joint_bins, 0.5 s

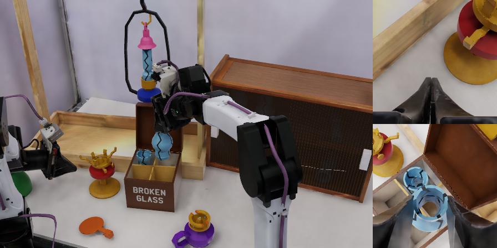R joints 41 101 87 -17 -17 -10, 354 62 240, 42 77 -49, 88 -48 -1, 33. L joints 34 84 22 16 66 42, 294 329 71, 74 -60 -29, -62 -78 2, 0. Camera -545 -301 884, 79 26 -55, 31 -95 0

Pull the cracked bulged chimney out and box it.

127 128 128 128 128 128 0 106 136 125 157 66 92 0
